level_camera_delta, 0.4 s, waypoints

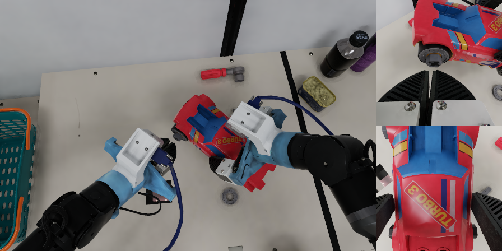R 84 553 158, -48 82 32, 58 2 81, 95. L -51 547 146, 46 64 62, 80 0 -60, 3. Camera 723, -1 94 33, 100 1 0

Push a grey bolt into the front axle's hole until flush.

R501499502501502501459 L494502492498500502501
